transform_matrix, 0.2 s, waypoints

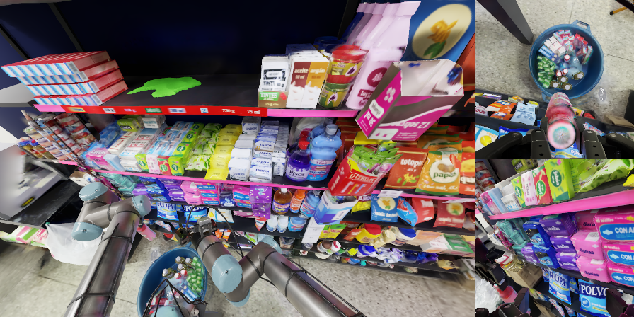R 317 273 1136, 57 70 -44, 58 -72 -39, 87. L 309 596 1023, 0 0 -100, -19 98 0, 33. Camera 80 -16 1773, 69 16 -70, 15 -99 -8
right matrix: 0.583 0.581 0.567 0.317 0.035 -0.716 0.698 0.273 0.811 -0.387 -0.438 1.136; gripper: 0.087
left matrix: -0.982 -0.188 0.000 0.309 -0.188 0.982 0.001 0.596 0.000 0.001 -1.000 1.023; gripper: 0.033

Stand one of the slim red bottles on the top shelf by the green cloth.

right matrix: 0.425 0.787 0.447 0.342 0.077 -0.523 0.849 0.368 0.902 -0.326 -0.283 1.086
left matrix: -0.982 -0.188 0.000 0.308 -0.188 0.982 0.001 0.595 0.000 0.001 -1.000 1.023; gripper: 0.000
